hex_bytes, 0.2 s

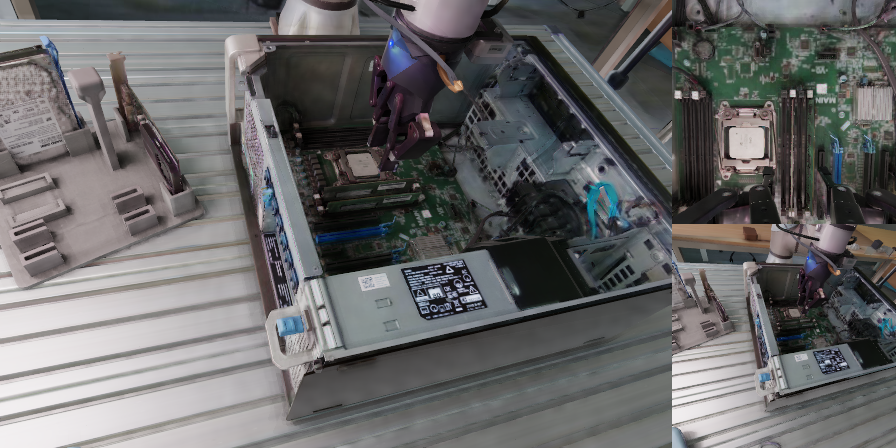R 130 377 396, 0 100 0, 28 0 -96, 36. Camera 497, 15 80 58, 98 -18 0

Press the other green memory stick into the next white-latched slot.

80880375E8008008008A5
